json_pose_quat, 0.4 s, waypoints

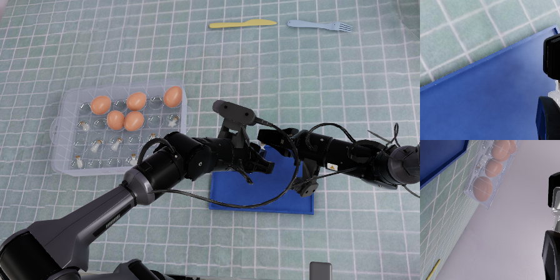R 289 75 119, 36 92 -18, -30 29 91, 0. L 257 90 111, 33 -42 -85, -46 -85 24, 14. Camera -30 7 863, 38 21 -90, 6 -98 -21
{"right": {"position": [0.289, 0.075, 0.119], "rotation": [0.242, -0.011, 0.767, 0.594], "gripper": 0.000}, "left": {"position": [0.257, 0.090, 0.111], "rotation": [0.174, 0.939, -0.208, 0.212], "gripper": 0.014}}

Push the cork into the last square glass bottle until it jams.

{"right": {"position": [0.281, 0.077, 0.115], "rotation": [0.232, -0.020, 0.772, 0.591]}, "left": {"position": [0.261, 0.088, 0.114], "rotation": [0.177, 0.936, -0.207, 0.222], "gripper": 0.008}}
